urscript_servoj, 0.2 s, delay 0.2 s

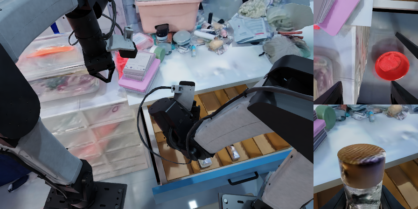R joints 58 98 29 31 56 31, 296 -22 73, 94 -7 -34, -6 -100 3, 32. L joints -5 92 86 -79 0 62, 298 205 183, 10 -1 -100, -91 -40 -8, 50. Camera -89 2 567, 59 9 -80, 10 -99 -5
servoj([1.0080, 1.7052, 0.5052, 0.5437, 0.9772, 0.5345]) # right
rq_move(171) # right
servoj([-0.0865, 1.5976, 1.5057, -1.3861, -0.0011, 1.0781]) # left
rq_move(124) # left

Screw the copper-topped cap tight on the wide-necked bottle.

servoj([0.7732, 1.4773, 0.3974, 0.2381, 0.6125, 0.4181]) # right
rq_move(201) # right
servoj([-0.0774, 1.5663, 1.5032, -1.3628, -0.0048, 1.0891]) # left
